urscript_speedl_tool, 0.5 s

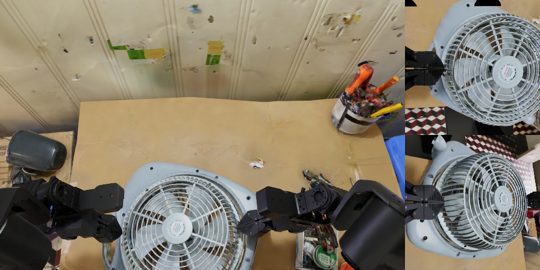R 103 764 103, -54 83 -11, -2 11 99, 0. L -210 752 90, 24 97 -8, 7 -10 -99, 0. Camera 907, 0 91 42, 100 0 0

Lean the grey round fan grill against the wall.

speedl(in_tool([0.069, -0.010, -0.100, -0.01, 0.00, -0.01]), a=5) # right
rq_move(255) # right
speedl(in_tool([0.031, 0.011, -0.118, 0.01, 0.00, 0.00]), a=5) # left
rq_move(255) # left
